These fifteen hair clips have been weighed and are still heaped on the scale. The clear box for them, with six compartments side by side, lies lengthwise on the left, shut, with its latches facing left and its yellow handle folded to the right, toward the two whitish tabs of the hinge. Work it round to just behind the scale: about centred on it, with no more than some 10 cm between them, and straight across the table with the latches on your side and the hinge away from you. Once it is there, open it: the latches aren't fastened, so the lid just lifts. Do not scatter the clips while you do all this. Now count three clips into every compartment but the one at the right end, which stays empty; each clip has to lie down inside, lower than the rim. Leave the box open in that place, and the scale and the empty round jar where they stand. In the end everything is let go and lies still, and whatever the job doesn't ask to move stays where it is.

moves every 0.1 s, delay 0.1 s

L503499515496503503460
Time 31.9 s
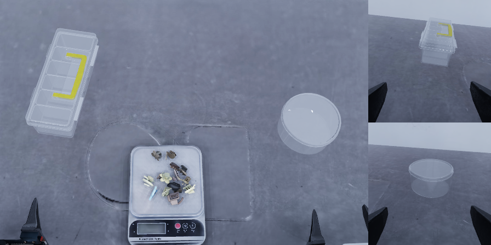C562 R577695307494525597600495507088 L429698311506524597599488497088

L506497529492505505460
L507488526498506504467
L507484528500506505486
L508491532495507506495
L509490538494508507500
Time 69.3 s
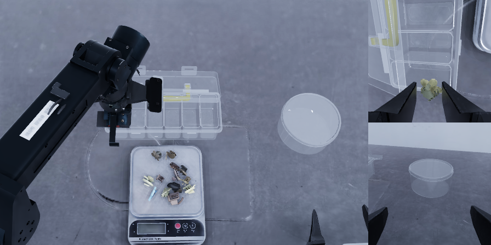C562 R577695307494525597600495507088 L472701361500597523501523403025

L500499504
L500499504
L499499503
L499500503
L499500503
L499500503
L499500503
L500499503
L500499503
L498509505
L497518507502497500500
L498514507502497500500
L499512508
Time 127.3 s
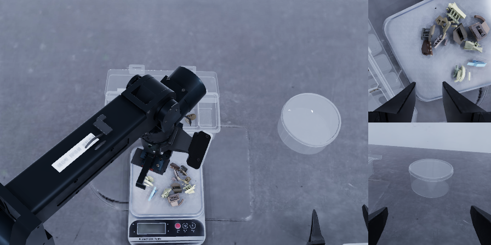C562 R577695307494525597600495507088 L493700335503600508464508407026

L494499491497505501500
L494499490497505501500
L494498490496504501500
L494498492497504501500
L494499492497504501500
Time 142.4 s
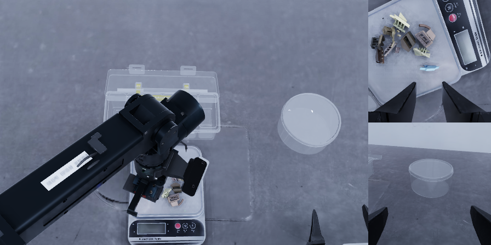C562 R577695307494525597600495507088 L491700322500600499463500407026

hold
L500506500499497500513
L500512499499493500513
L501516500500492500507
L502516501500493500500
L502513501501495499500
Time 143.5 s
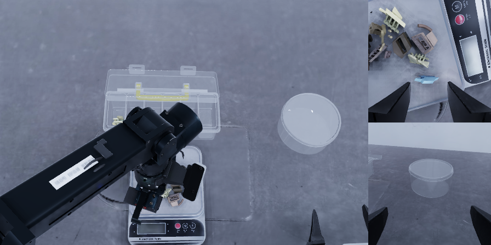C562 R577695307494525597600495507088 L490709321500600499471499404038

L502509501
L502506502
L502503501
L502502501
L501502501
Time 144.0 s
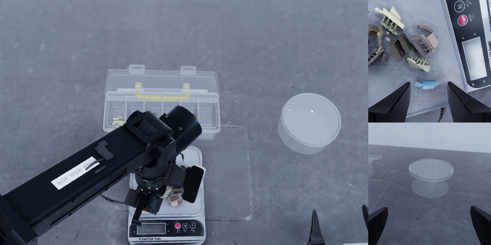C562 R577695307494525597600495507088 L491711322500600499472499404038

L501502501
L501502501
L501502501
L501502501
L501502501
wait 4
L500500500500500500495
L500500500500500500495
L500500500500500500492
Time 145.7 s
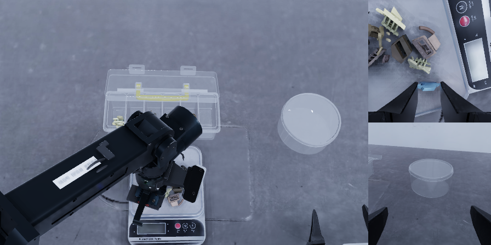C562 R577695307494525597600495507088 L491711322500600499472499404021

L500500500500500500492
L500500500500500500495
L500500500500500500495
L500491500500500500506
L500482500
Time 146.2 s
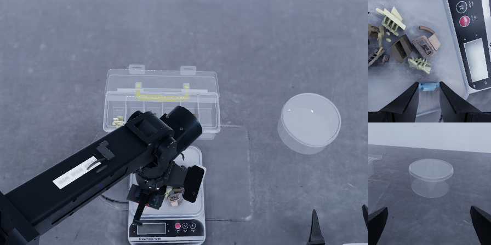C562 R577695307494525597600495507088 L491710322500600500472500404020

L499471499
L498465497
L497477497
L497491496
L498498497
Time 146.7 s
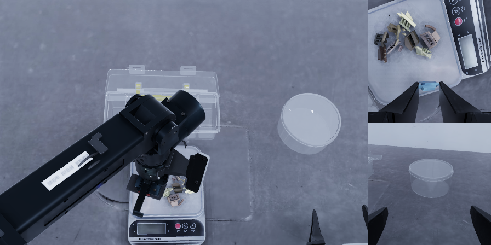C562 R577695307494525597600495507088 L491700322500600500472500404020

L499498498
L499498499
L500498499
L500498498
L499498498
L499499499
L499499499
L499498499
L499499499
L499499499
L496499510501498499500
L493499522502495498500
L492499530502494497500
L492500532502493496500
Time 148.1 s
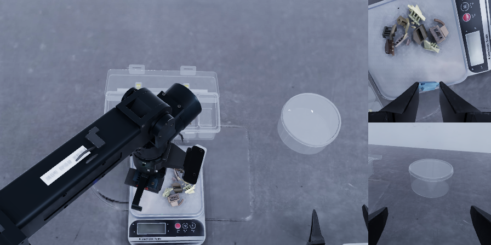C562 R577695307494525597600495507088 L490700327501600501477501403020

L493500531502494496500
L494500530502494496500
L493501531503494496500
L493501531503494496500
L494500531502494495500
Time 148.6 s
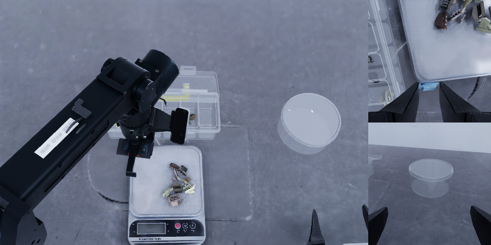C562 R577695307494525597600495507088 L485700343506600506489506401020

L494500531502494495500
L493501531502494496500
L493501530502494496500
L494508525501495497500
L495514520499496498500
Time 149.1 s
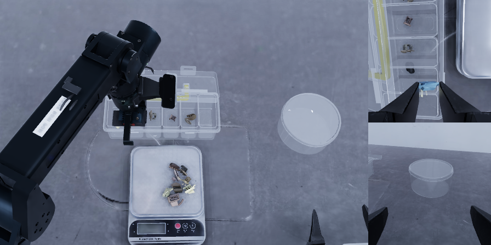C562 R577695307494525597600495507088 L481701360512599513501512401020

L499512511
L500513503498499500500
L502514500
L502517499498500500500
L503511500
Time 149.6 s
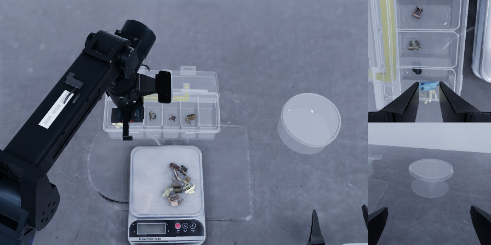C562 R577695307494525597600495507088 L480708362511599510503510401020

L503508500499500500500
L502509499
L502511499498500500500
L502510500
L502509500
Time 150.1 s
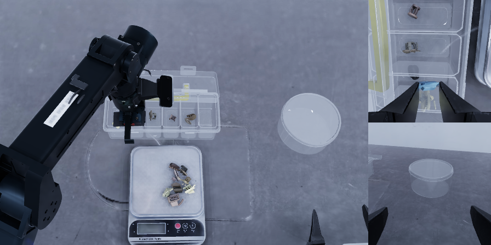C562 R577695307494525597600495507088 L480712362510599509504508400020

L502509500499500500500
L502507500
L501504499
hold
hold
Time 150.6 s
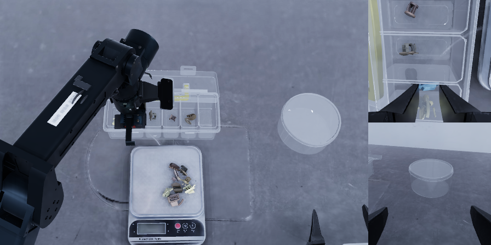C562 R577695307494525597600495507088 L480714362510599508504507400020

hold
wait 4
L501499500500501500514
L501499500500501500506
hold
L500499500
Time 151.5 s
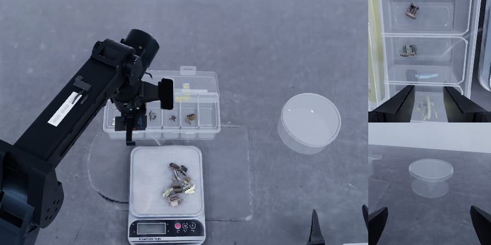C562 R577695307494525597600495507088 L481714363510599508504508400027

L500484500501500499500
L500471500503500498500
L502465493503501498500
L504463486504502499500
L508477476501504501500
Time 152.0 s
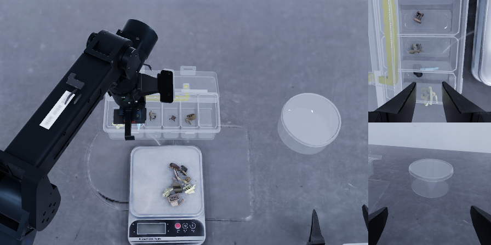C562 R577695307494525597600495507088 L482702361513598512503512401026

L511492470498505503500
L510501469496505505500
L510500470497505505500
L509498470498505504500
L510498469498505504500
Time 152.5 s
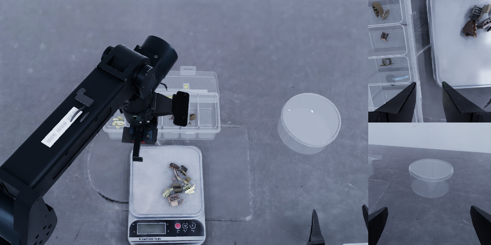C562 R577695307494525597600495507088 L488700346509599506492507401026

L510498470498504504500
L510498470498504504500
L508498472498504504500
L506499477498504504500
L504499481498503504500
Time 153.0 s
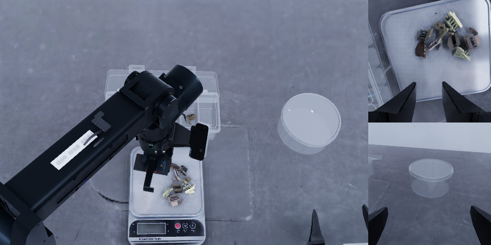C562 R577695307494525597600495507088 L494700332505600502483503401026

L501499489499501503500
L500498491500501502500
L500498492500501502500
L501498491
L500499491500501502500
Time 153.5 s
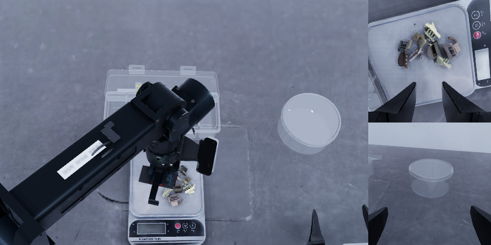C562 R577695307494525597600495507088 L496700327502600500480500402026

L500499493500501502500
L500498494500501502500
L500498493499501502500
L499498494
L499498497
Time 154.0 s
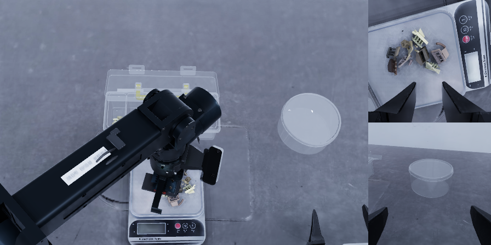C562 R577695307494525597600495507088 L497700323501600499478499402026

L498499499
L498499500
L498499500
L498499500
L498498500
L498498500
L498499500
L498499500
L498499500
L498498500
L498498500
L498499500
L497508499501498501506
L497515498501497501506
L498516499501497501500
L499510501
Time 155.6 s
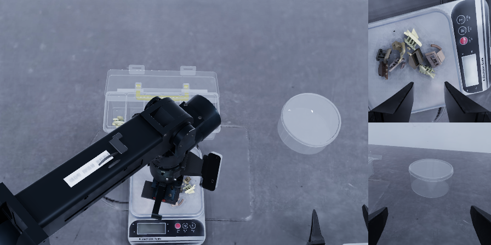C562 R577695307494525597600495507088 L497705322500600498481498402031

L499507502
L499507502
L499507502
L499506502
L499507501
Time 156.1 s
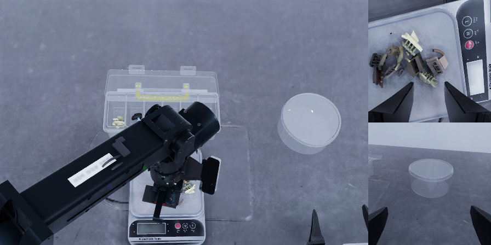C562 R577695307494525597600495507088 L497708322500600499481499402031

L498508500
L499506501
L499503501
L499502501
L498501501
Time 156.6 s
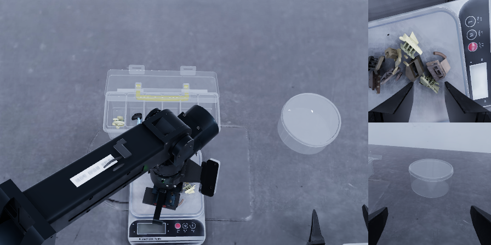C562 R577695307494525597600495507088 L497711322500600499481499402031

L498501501
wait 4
L499500500500499501495
L499500501500499500495
L499500500500499500492
L499500500500500500492
L499500500500500500492
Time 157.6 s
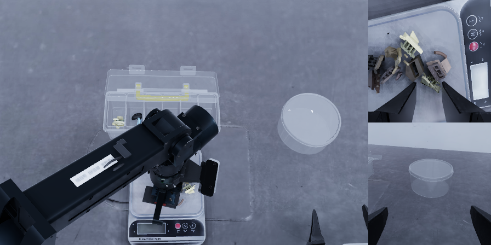C562 R577695307494525597600495507088 L497711322500600499482499402024

L499500500500500500492
L500500500500500500492
L500500500500500500492
L500500500500500500492
L500500500500500500495
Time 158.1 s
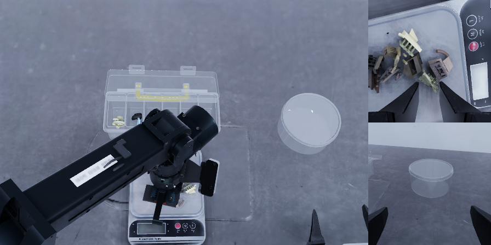C562 R577695307494525597600495507088 L497711322500600499482499402020

L500500500500500500506
L500491500
L500482500
L499471500
L498465499
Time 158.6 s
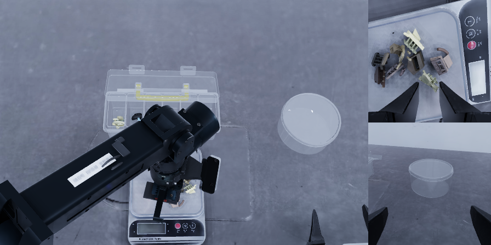C562 R577695307494525597600495507088 L497705323500600500482500402020

L498477498
L497492497
L498500497
hold
hold
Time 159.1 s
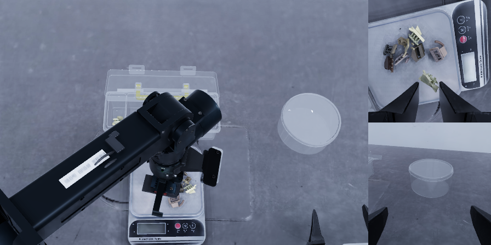C562 R577695307494525597600495507088 L497699323500600499482499402020

L497500513502498499500
L495500526504496498500
L494501536505495497500
L494501539506495496500
L494501538506495496500
L496500537506496496500
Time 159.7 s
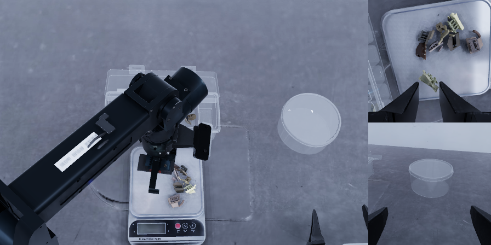C562 R577695307494525597600495507088 L494700335504600505491505401020

L495501537506496496500
L495501537506495496500
L495500538506495496500
L495501538506495496500
L495506534505496496500
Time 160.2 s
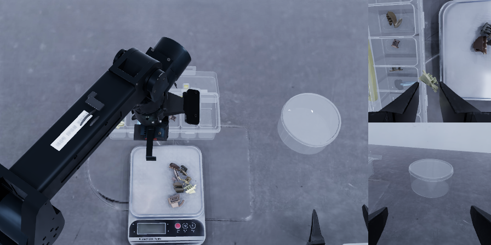C562 R577695307494525597600495507088 L491700355510598516502516401020

L497510531504497497500
L500508519
L502512508500500499500
L503516504499501500500
L502519504
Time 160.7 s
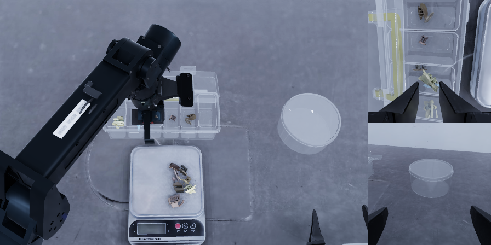C562 R577695307494525597600495507088 L490705363511598519505519402020

L501515502498501500500
L502512501
L503515500
L503517500498501500500
L504517498497501501500
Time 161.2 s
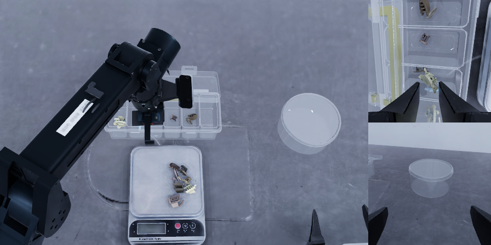C562 R577695307494525597600495507088 L489709364510598519505518402018

L504515498497501500500
L503509500
L503510500
L503510500
L503509500
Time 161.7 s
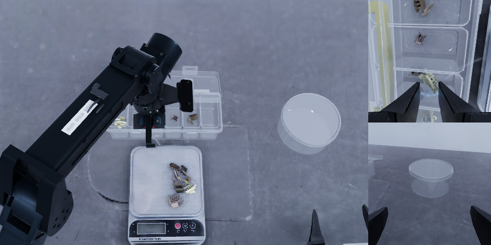C562 R577695307494525597600495507088 L490712363509598518505517402018

L503509500
L502508499
L501508498
L501507498498501501506
L501507498
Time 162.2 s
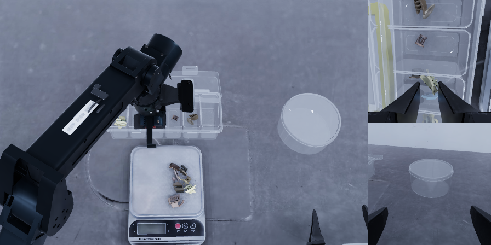C562 R577695307494525597600495507088 L490713364510598518505517402017

L501506498
L501506498
L500506498
L500506498
L501506498
L501506498
L500506498
L500506498
L500506498
L501506498499501500514
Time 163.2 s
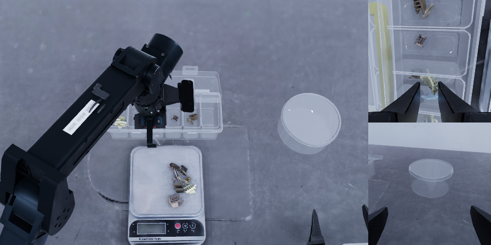C562 R577695307494525597600495507088 L490713364510598517505517402017

L500506498498501500506
L500503498
hold
L500485500501500499500
L500470499503500498500
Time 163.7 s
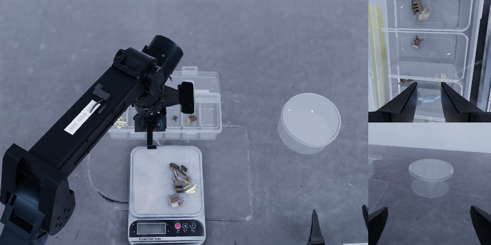C562 R577695307494525597600495507088 L490713363510598516505516401023

L502463493504504498500
L503463487504508499500
L506477481502515501500
L507493476499520503500
L508500475498522504500
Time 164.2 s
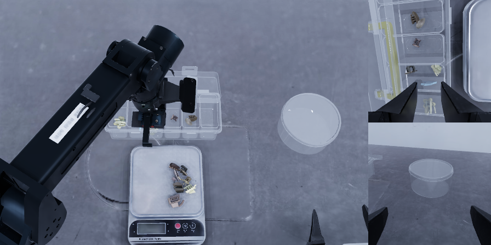C562 R577695307494525597600495507088 L491700358512597519493520402023

L509499475498523504500
L509497475499523503500
L508497474499523503500
L508497475499523503500
L508497475498523503500
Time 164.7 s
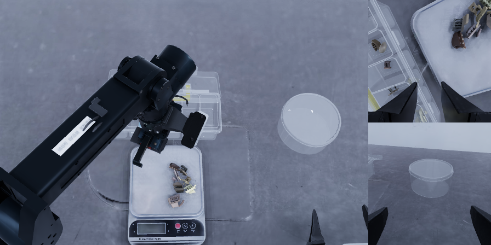C562 R577695307494525597600495507088 L496700346511599511455515412023

L508498475498523503500
L507498474498523504500
L507498474498524504500
L506498474498524504500
L505498474498523504500
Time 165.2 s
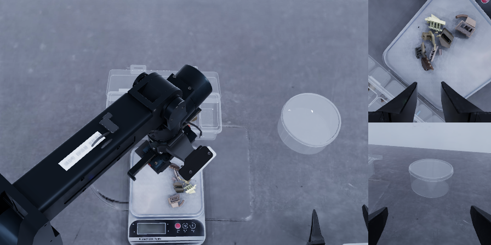C562 R577695307494525597600495507088 L500700334508600504426509433023

L505498474498523504500
L505498476499521504500
L503498480499518504500
L502498484499515503500
L499498490499509502500
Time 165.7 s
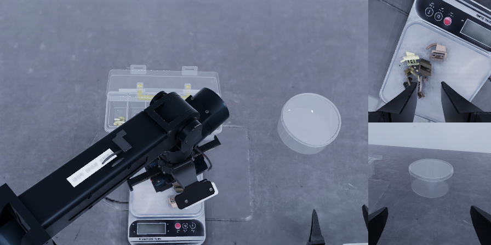C562 R577695307494525597600495507088 L503700325504600500410504456023

L499498492500508502500
L500498492500508502500
L501498490499508502500
L500498490499508502500
L499498491499508502500
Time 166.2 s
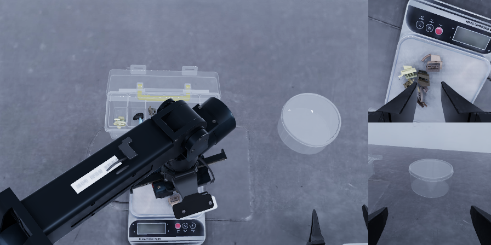C562 R577695307494525597600495507088 L505700321501600499405501469023

L499498491499508502500
L499498493500505502500
L498498496500503501500
L498498498
L498498499
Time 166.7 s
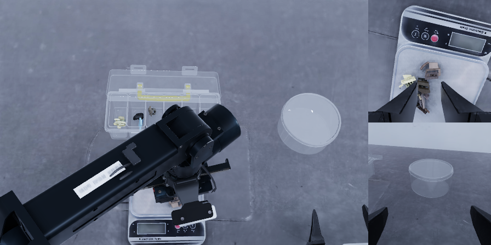C562 R577695307494525597600495507088 L505700318500600498403499475023

L498498499
L498498499
L498498499
L498498499
L498499499
L498499499
hold
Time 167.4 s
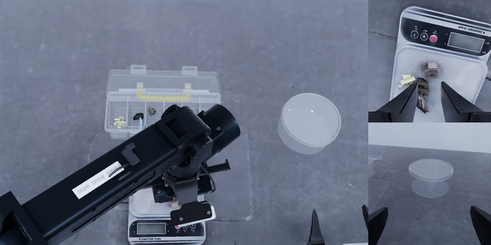C562 R577695307494525597600495507088 L505700318500600498403499475023

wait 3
L499506501500504500518
L499513502500508500518
L501517503500508500510
L503515503501507499500
L502513502501505499500
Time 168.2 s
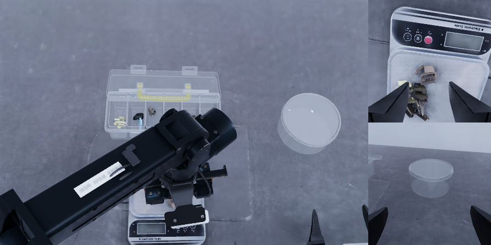C562 R577695307494525597600495507088 L504704318499600498401498483041

L502511502
L502508502
L502508502
L502508502
L501508502
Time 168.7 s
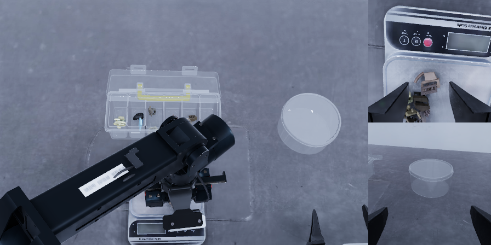C562 R577695307494525597600495507088 L504709318499600498401499487041

L501509501
L501506501
L502502502
L502501502
L501501501
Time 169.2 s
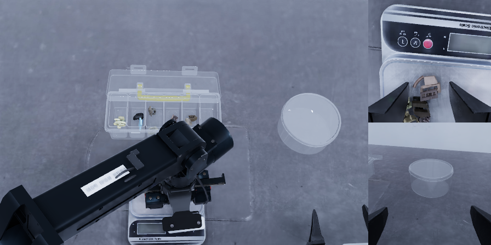C562 R577695307494525597600495507088 L504711318500600498401499486041

L501501501
L502501501
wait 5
L501501501500500500495
L500501501500500500495
L500501500500500501492
L500501500500500501492
L500501500500500501492
L499501499499500500492
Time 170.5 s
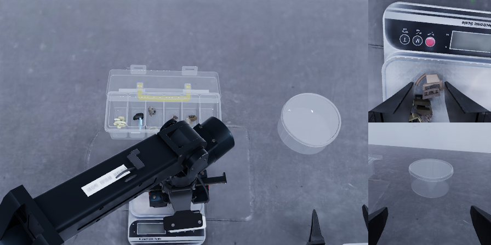C562 R577695307494525597600495507088 L505711319500600499401500487028

L499501499499500500492
L499501499499500500492
L499501499499500500495
L499501498499500500495
L499492498499500500506
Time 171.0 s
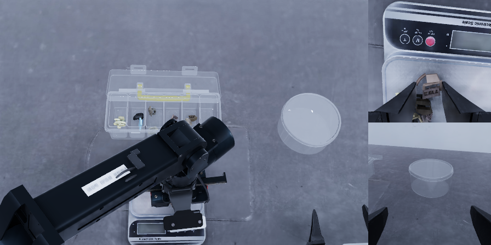C562 R577695307494525597600495507088 L505711319500600499401500487025

L499483499
L500472499
L499466498
L497478497
L497494496
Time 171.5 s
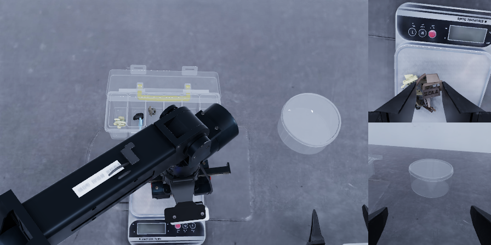C562 R577695307494525597600495507088 L505699320501600500401501487025

L498501497
L500501498
hold
hold
L500501498
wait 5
L500500508501492499500
L499500517502484497500
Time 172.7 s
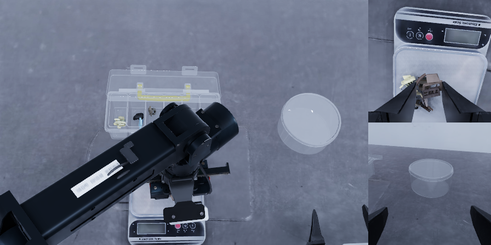C562 R577695307494525597600495507088 L505699319500600498401500485025

L498500523503479495500
L499500524503478495500
L501500524503478494500
L502500523503478494500
L501499524503478494500
